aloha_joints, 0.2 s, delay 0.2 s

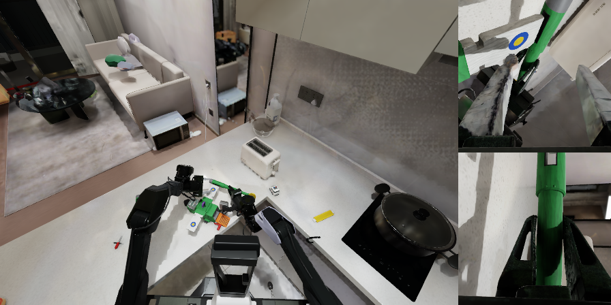R joints 34 155 -86 -71 -3 -86, 540 25 74, 86 50 -11, 17 -7 98, 21. L joints -13 127 -91 4 -25 -99, 516 139 130, 49 -57 -65, 79 -2 61, 56. Camera -50 2 966, 70 3 -72, 4 -100 0
[-0.224, 2.225, -1.582, 0.062, -0.442, -1.720, 0.56, 0.598, 2.712, -1.506, -1.231, -0.060, -1.497, 0.21]

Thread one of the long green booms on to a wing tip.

[-0.224, 2.225, -1.582, 0.062, -0.442, -1.720, 0.55, 0.590, 2.715, -1.505, -1.242, -0.065, -1.499, 0.08]
